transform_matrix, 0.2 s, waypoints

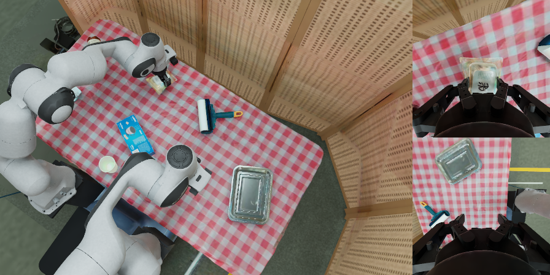R 327 -248 306, -1 0 -100, -100 -2 1, 85. L 650 167 84, -1 0 -100, -24 -97 0, 63. Camera 219 -420 1451, 23 17 -96, 60 -80 0
right matrix: 0.016 -1.000 -0.010 0.327 -1.000 -0.016 0.003 -0.248 -0.003 0.010 -1.000 0.306; gripper: 0.085
left matrix: 0.971 -0.237 -0.006 0.650 -0.237 -0.971 0.005 0.167 -0.007 -0.003 -1.000 0.084; gripper: 0.063

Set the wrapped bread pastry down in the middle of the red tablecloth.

left matrix: 0.972 -0.234 -0.005 0.634 -0.234 -0.972 -0.003 0.150 -0.004 0.004 -1.000 0.109
